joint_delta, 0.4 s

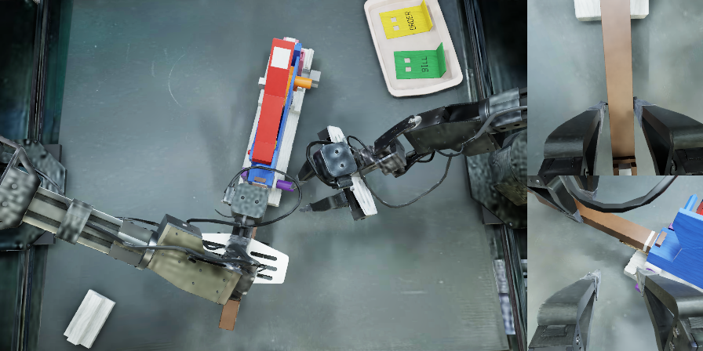R joints -4 -2 51 -57 -22 44, -42 -55 89, -27 77 -57, 95 31 -3, 31. L joints -24 24 2 19 67 -107, -122 43 57, 29 -10 -95, -27 -96 2, 23. Camera -199 8 874, 24 0 -97, -4 -100 -1

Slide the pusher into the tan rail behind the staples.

R500500500500500500499 L504498506502495504477
